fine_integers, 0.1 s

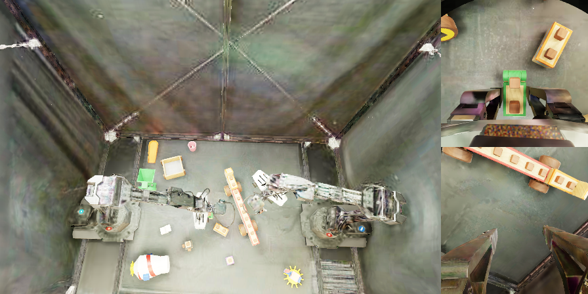R 93 -163 209, 13 20 -97, 67 71 23, 51. L 25 66 38, 0 -26 -97, -100 0 0, 31. Camera -219 11 1244, 44 0 -90, 3 -100 2
9280,-16269,20923,11226,28580,3570,5091,2509,6556,3758,20767,-20862,2673,3100

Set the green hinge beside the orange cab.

8223,-17910,21276,13894,27960,3793,5220,2563,6668,2625,20921,-20745,2638,0
